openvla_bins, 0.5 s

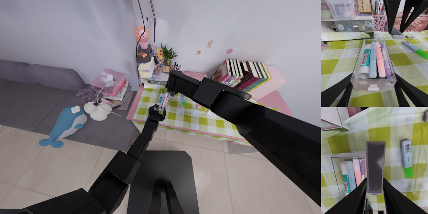R 90 -101 655, 2 43 90, 96 25 -15, 29. L -4 3 650, 30 -66 68, 95 27 -16, 71. Base. Camera 598, 0 -51 -86

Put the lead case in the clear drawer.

91 155 115 128 131 133 0 128 128 128 128 128 128 153 128 128 128
